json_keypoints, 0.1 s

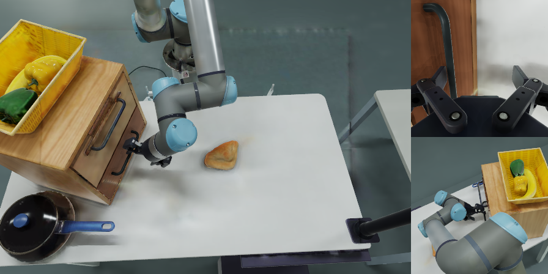R 570 130 70, 12 -57 -82, -16 80 -58, 88. Camera 787 497 887, -42 -22 -88, -45 89 -1
{"arm": {"points": [555.8, 198.0, 167.8, 578.4, 87.0, 101.1, 561.4, 173.1, 38.8]}}

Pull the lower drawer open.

{"arm": {"points": [553.4, 214.2, 166.2, 575.9, 103.2, 99.4, 558.9, 189.3, 37.2]}}
